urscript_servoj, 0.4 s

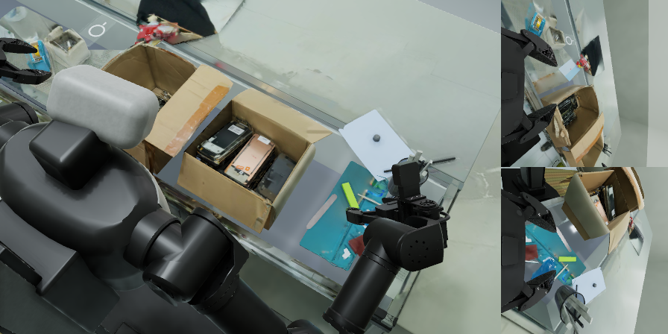R joints -3 -48 -18 -104 3 45 88, 429 -408 127, 33 56 -76, 78 -62 -12, 92. L joints 25 27 71 -152 -4 77 -95, 269 443 275, 73 -32 -60, -39 -92 1, 92. Camera -163 -460 1216, 42 27 -87, 54 -84 0
servoj([-0.0597, -0.8312, -0.3123, -1.8099, 0.0488, 0.7880, 1.5399]) # right
rq_move(0) # right
servoj([0.4350, 0.4640, 1.2432, -2.6494, -0.0715, 1.3487, -1.6596]) # left
rq_move(0) # left

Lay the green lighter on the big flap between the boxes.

servoj([-0.2233, -0.8263, -0.0755, -1.7592, 0.1254, 0.8849, 1.5470]) # right
